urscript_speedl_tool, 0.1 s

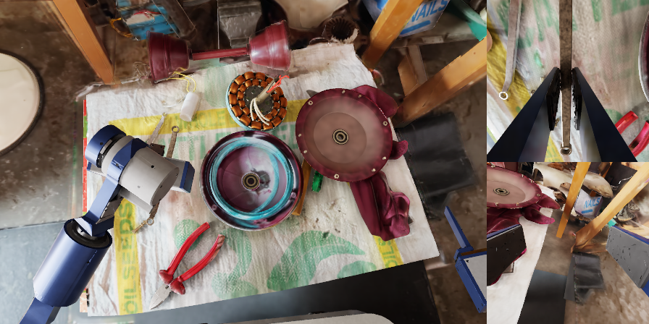R 475 621 131, -7 37 93, 93 -30 20, 86. L -133 683 197, 3 99 15, 98 0 -18, 11. Camera 734, 5 94 33, 100 -5 0

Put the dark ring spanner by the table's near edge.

speedl(in_tool([0.000, 0.000, 0.000, 0.00, 0.00, 0.00]), a=5) # right
rq_move(0) # right
speedl(in_tool([-0.235, 0.025, -0.063, -0.14, 0.09, 0.72]), a=5) # left
rq_move(255) # left
